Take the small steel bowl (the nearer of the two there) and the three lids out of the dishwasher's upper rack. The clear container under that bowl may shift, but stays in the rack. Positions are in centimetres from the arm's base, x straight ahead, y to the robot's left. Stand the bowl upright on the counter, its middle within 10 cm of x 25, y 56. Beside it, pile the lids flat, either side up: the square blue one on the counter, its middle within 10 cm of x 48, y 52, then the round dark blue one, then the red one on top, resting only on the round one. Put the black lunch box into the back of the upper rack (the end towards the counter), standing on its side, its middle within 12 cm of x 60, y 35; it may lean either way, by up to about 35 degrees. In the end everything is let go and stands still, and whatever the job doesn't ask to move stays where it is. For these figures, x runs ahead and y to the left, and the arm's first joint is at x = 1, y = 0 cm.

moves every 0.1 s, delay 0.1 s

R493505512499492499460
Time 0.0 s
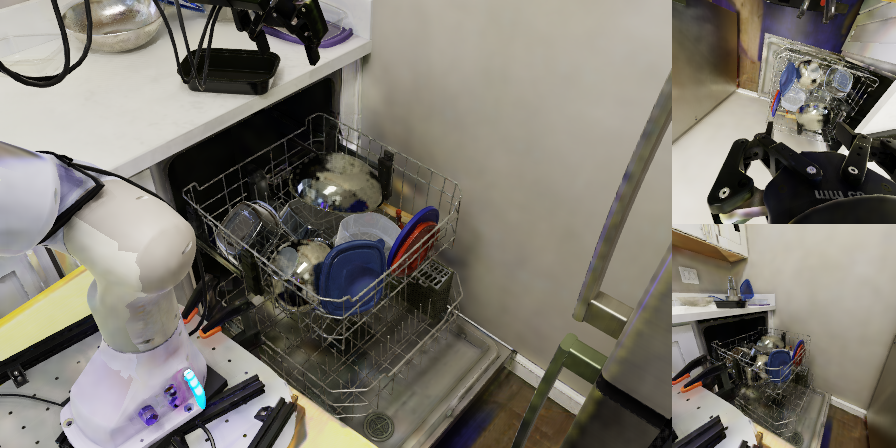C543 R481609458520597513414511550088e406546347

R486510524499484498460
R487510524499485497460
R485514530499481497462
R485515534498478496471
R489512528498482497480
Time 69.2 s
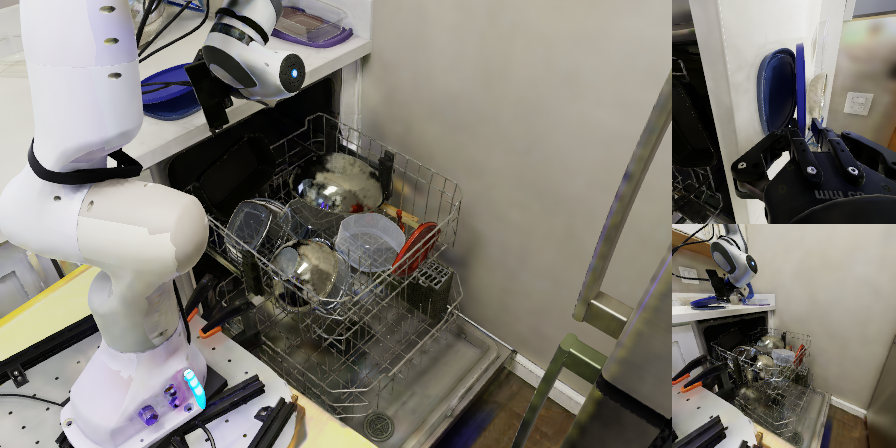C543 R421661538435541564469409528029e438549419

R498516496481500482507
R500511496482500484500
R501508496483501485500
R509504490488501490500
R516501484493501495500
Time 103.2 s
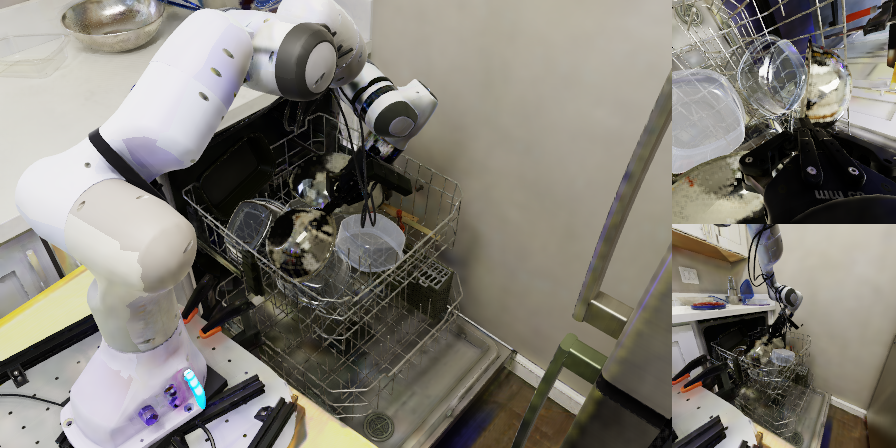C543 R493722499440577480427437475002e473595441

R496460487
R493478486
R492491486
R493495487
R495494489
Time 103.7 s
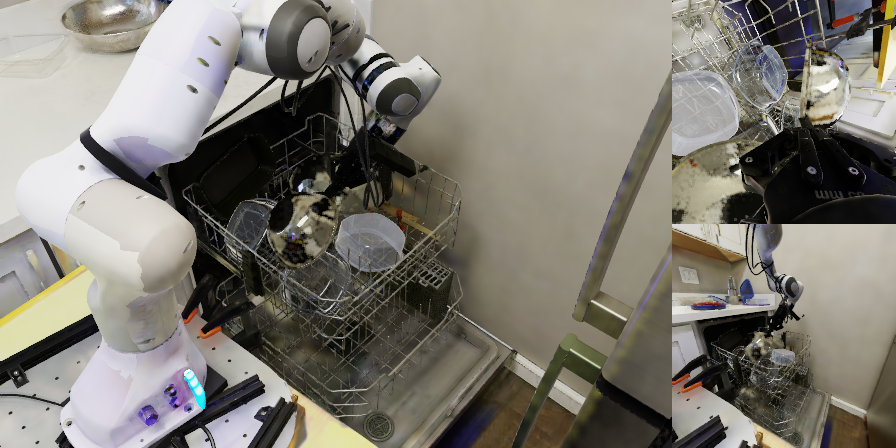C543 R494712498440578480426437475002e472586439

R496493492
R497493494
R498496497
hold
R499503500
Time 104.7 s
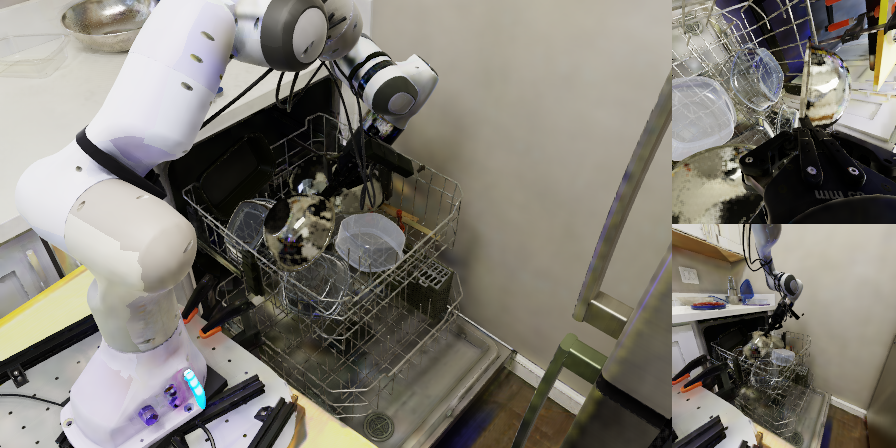C543 R492710495441578479426438475002e471583437

R501501502
R501501502
R501501502
R496490500495506500498
R491479498490512499498
R486467496486518498498
R481457494484521499498
R477452492482522499498
R475450490482523499498
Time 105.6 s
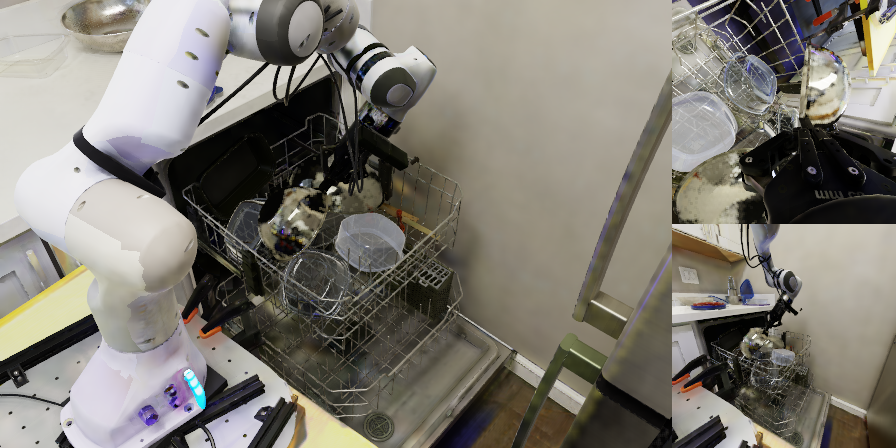C543 R490704496441577479421438495002e469580437

R474451489482524500498
R474453488482525500498
R474453488482525500498
R474454488482525500498
R473453489483525500498
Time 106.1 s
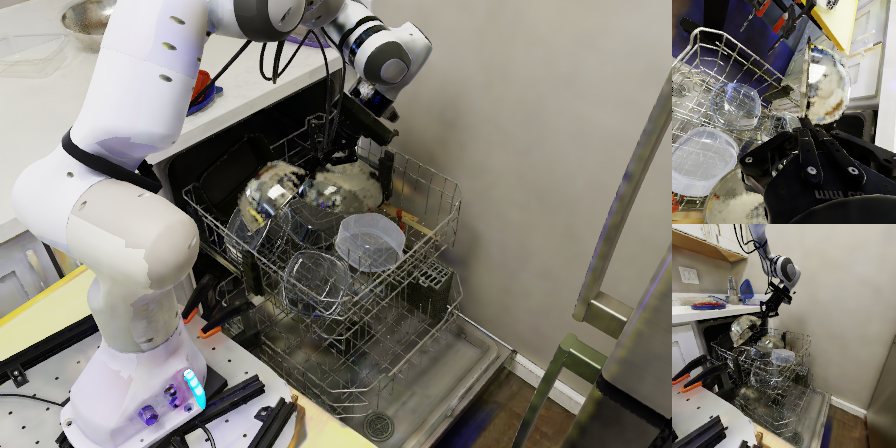C543 R484689494438575478423444529002e464570433

R473453489483525500498
R473453489483525500498
R473453489483525500498
R473453489482525500498
R472453489482525500498
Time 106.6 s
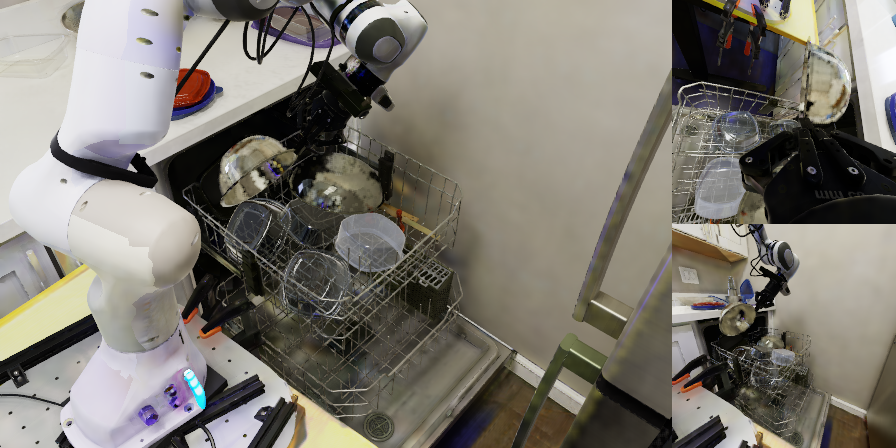C543 R477675492435573481433457561002e458561427

R472453489483525501498
R472453490483525501498
R471455490483525501498
R471457490482524502498
R468461491481524503498
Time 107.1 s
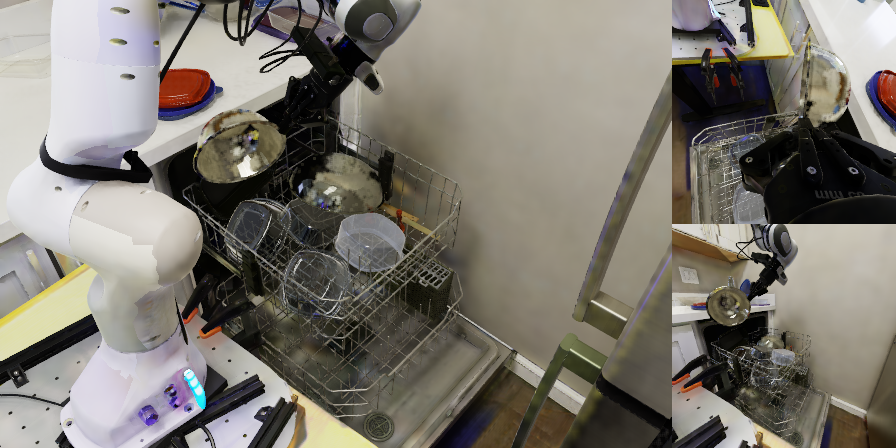C543 R470661490432572483453475584002e453553420

R467465492481523504498
R465470494480523504498
R464473495480522505498
R463476496479521507498
R462478496479521508498
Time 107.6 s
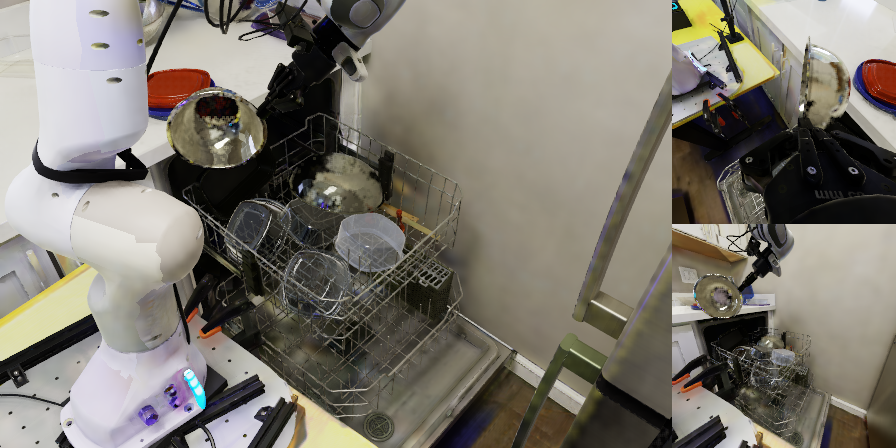C543 R461651489428567485477497597002e449549415

R462481497478520508498
R461483497478520509498
R461483498478520509498
R461482499478520509498
R461481499478520509498
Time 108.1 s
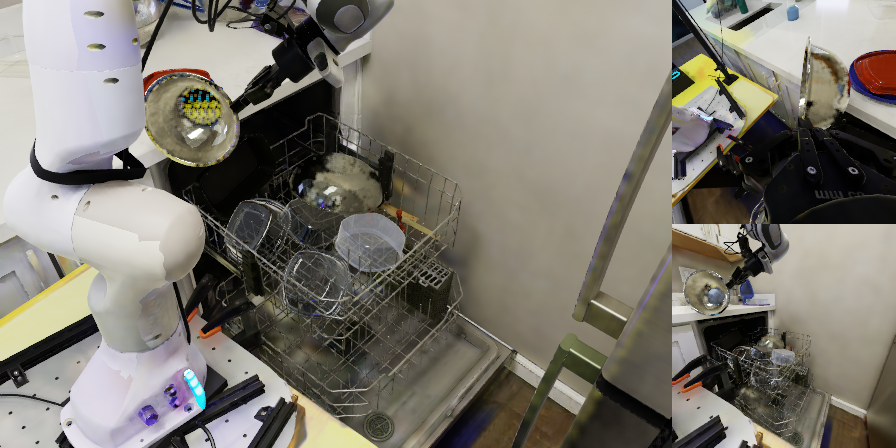C543 R448648489420559485498523597002e447547414

R461481499479520509498
R461480498479520509498
R461480498479519509498
R461480498478519509498
R461481499478520509498
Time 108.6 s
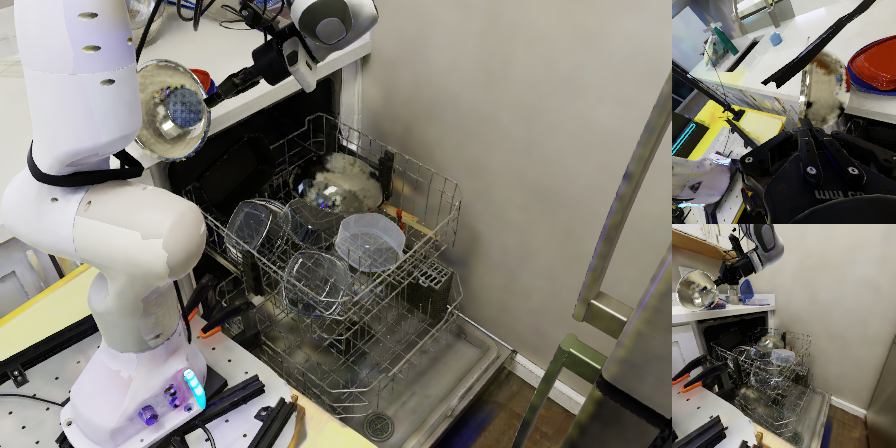C543 R436645489414549488516549586002e445546412

R461481500478520509498
R462482500479520509498
R462483501479520508498
R463484501479521507498
R463484501479521507498
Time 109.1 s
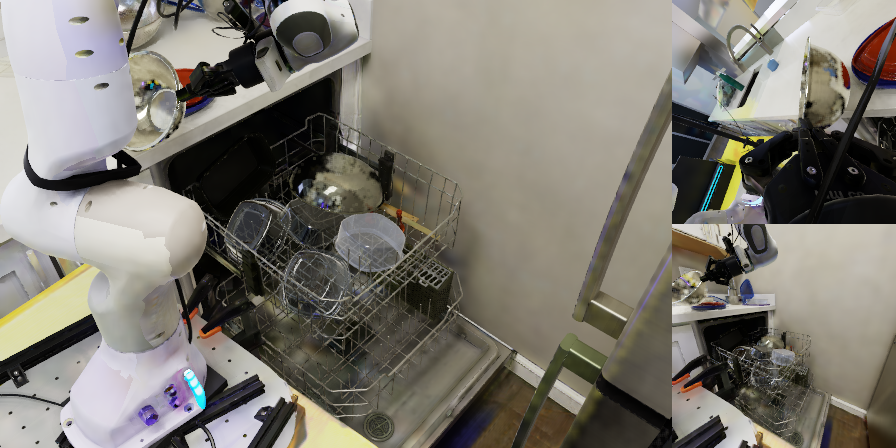C543 R423642489408539495527572564002e442544408

R463484501479521507498
R462485501479520508498
R461487502478520509498
R458491503479519511498
R455495505479518513498
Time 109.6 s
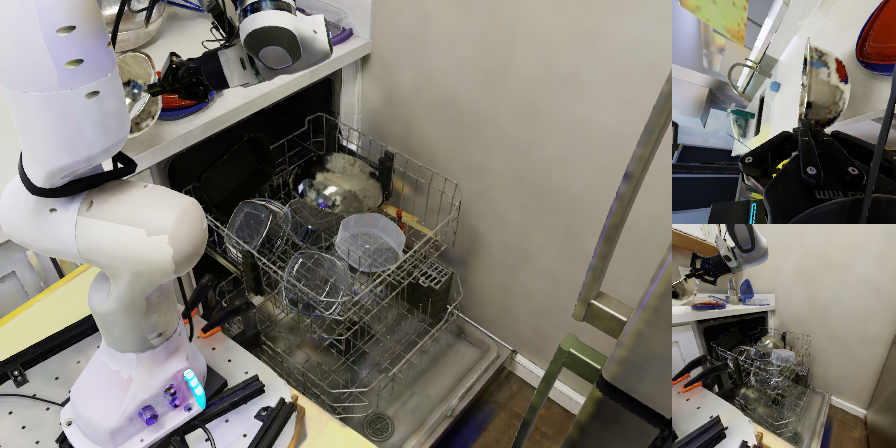C543 R410639490405531506531588536002e438541402

R454501506481516516498
R454506508483514517498
R464507508487512514498
R466511510488510515498
R466514512489509516498
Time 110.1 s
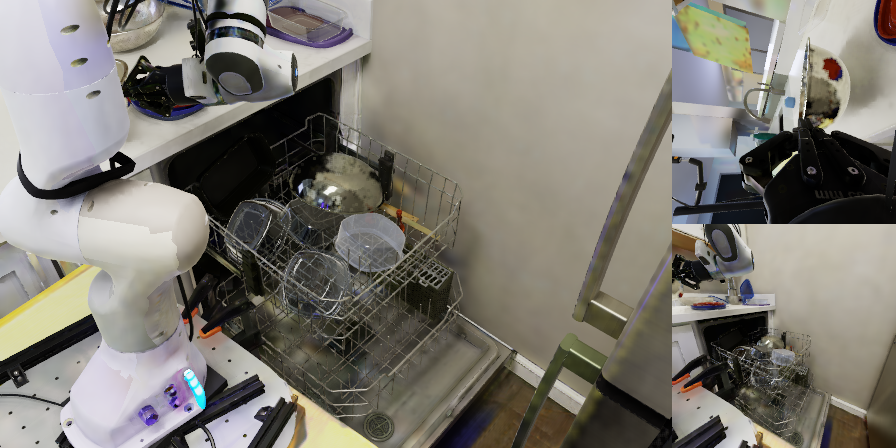C543 R393641491403517515519597513002e436541403

R467514513490509516498
R473518512493507514498
R481518510495505511498
R488515509498504508498
R493512510500504507498
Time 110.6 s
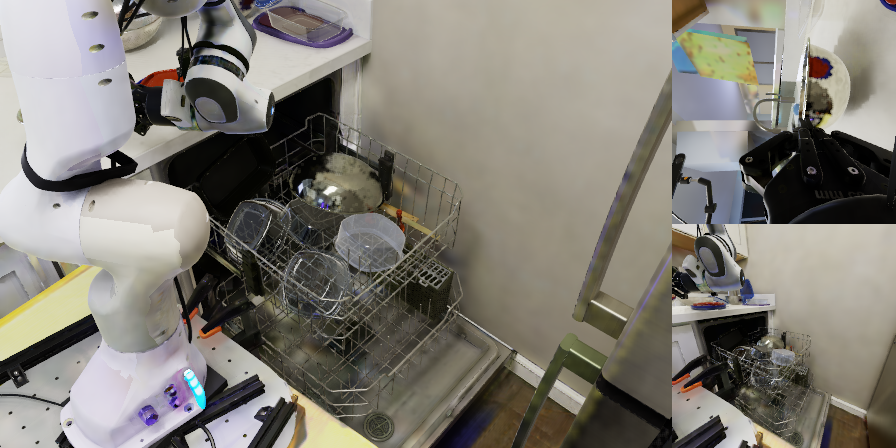C543 R382649493402507520507600501002e435545412

R494508511501503506498
R495505511501503505498
R495504510501502505498
R495503510502502505498
R495504510502502505498
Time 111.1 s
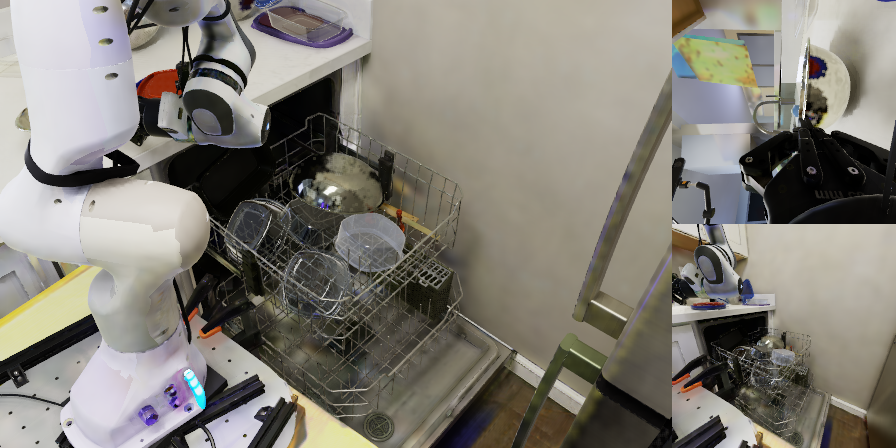C543 R380653494402504521504600498002e435548418

R495506510502503504498
R497505509501503503498
R498504508501502503498
R499503507501502502498
R500502507501502502498
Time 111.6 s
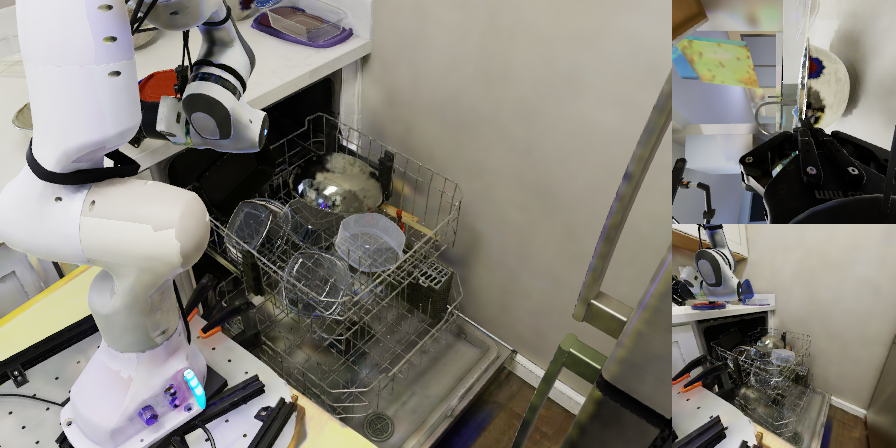C543 R378654494402502522502600499002e436549420

R500502507502502502498
R500502507502502502498
R500502506
R500501505
R500500503
hold
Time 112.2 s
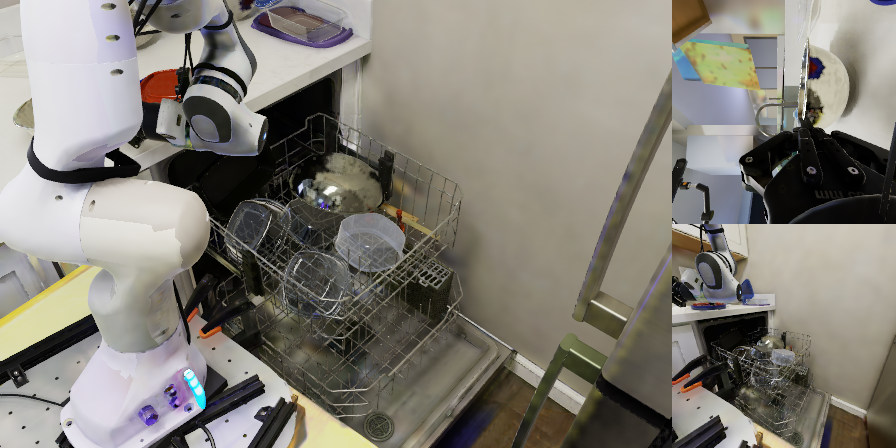C543 R378655496403500523500600500002e436550422

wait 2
R501498499
R501498499
R501498499
R501498499
hold
R501498499
R501498499500500500540
R500498499500500500540
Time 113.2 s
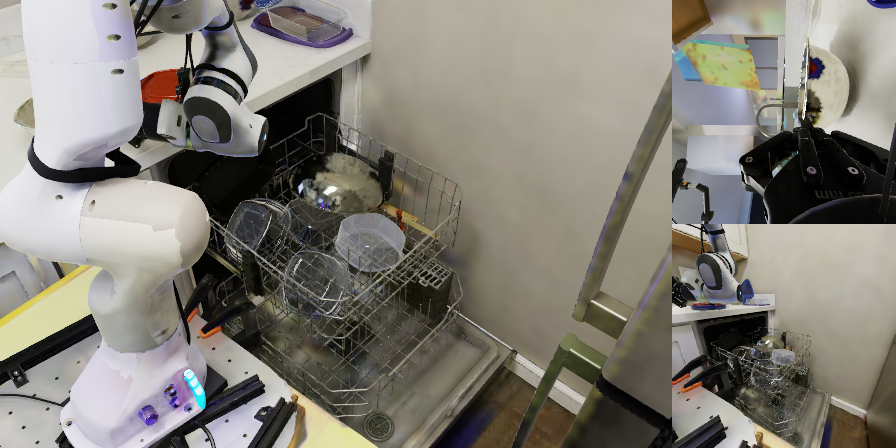C543 R378655496403500523500600500004e436551422

R500498499500500500538
R499499499500500500529
R499499499499500500520
R499500498499500500511
hold
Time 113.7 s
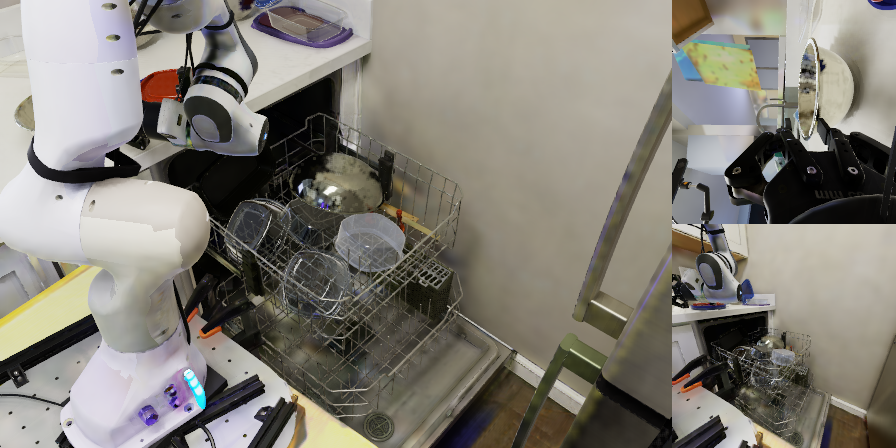C543 R378655496403500523500600501043e436550422

hold
hold
hold
hold
hold
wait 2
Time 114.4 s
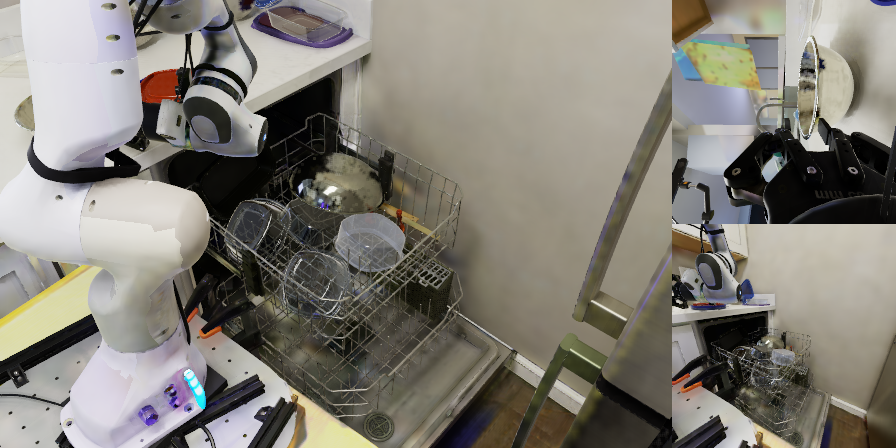C543 R378655496403500523500600500044e436550422

R515498498
R530496494
R541494491
R537494489
R543481487
R548469484
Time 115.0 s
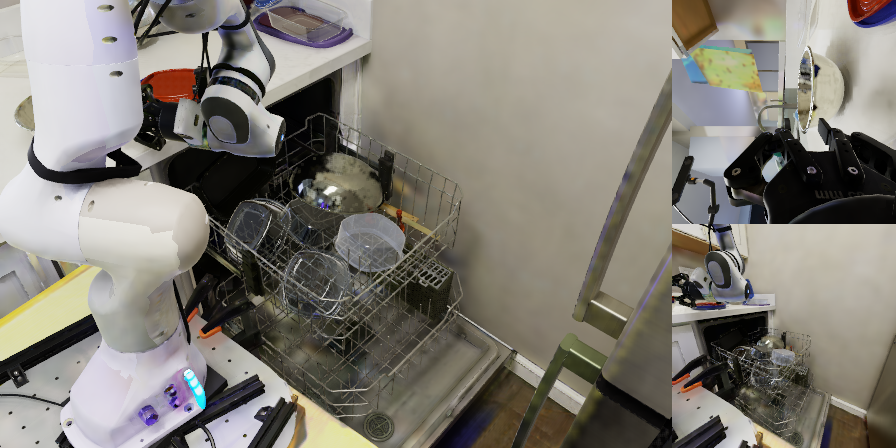C543 R388654495403500525500600500044e439549420

R537472486
R523480489
R508491491
R499498492500497499500
R498502493500497499500
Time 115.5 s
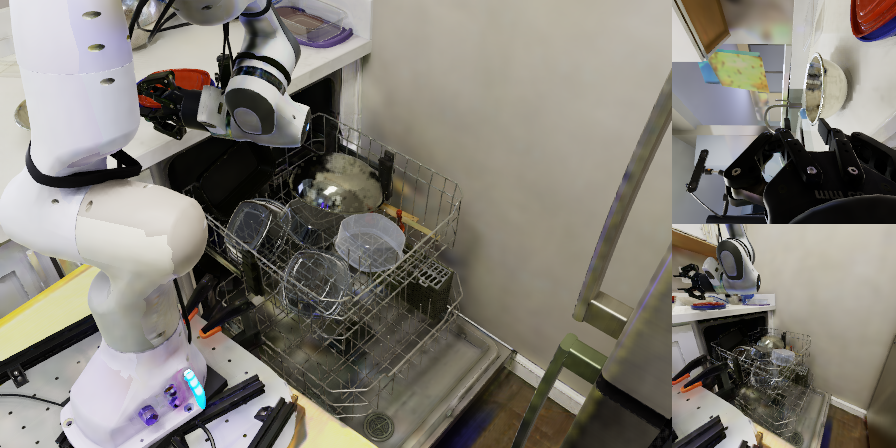C543 R399646493403500526500600500044e441546413

R498503494500497499500
R499502496
R500501498
hold
hold
